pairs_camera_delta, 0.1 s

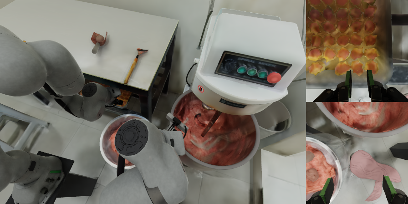R 45 189 578, 25 36 90, 73 53 -42, 88. L -238 3 976, 12 16 98, 96 25 -16, 30. Camera 1353, 0 -52 -85

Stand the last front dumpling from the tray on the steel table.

R: position x=+0 y=+0 z=+0 rotation rx=+0.0 ry=+0.1 rz=+0.0 grip=-1 | L: position x=-1 y=+0 z=+0 rotation rx=-0.1 ry=+0.1 rz=+0.0 grip=+1
